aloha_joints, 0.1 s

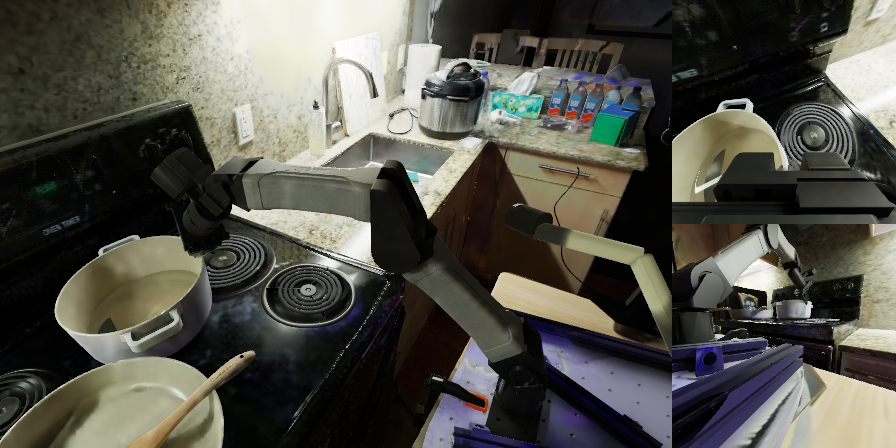R joints 13 138 134 -42 23 29, 598 90 165, 71 -23 -66, -39 -92 -9, 6. Camera 65 471 629, 42 -72 -55, -86 -51 0
[0.225, 2.408, 2.342, -0.735, 0.396, 0.503, 0.08]

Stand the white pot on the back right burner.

[0.222, 2.414, 2.435, -0.795, 0.390, 0.519, 0.00]
